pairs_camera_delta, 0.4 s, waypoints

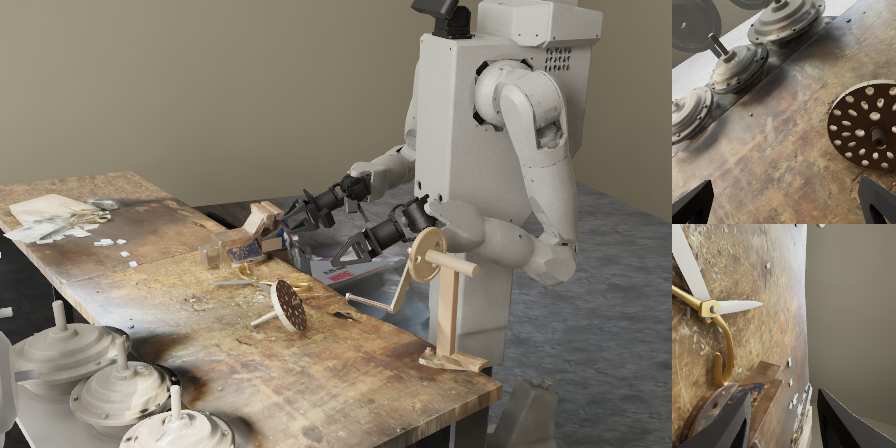R -130 1 2063, -86 49 -18, -37 -82 -44, 41. L 3 82 1700, -87 49 -9, -5 9 99, 89. Camera 861, 0 -94 -34

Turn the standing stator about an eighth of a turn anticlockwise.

R: position x=+24 y=+37 z=-54 rotation rx=-0.8 ry=-0.8 rz=-4.3 grip=+1 | L: position x=-8 y=-21 z=-11 rotation rx=-2.4 ry=-2.5 rz=+5.7
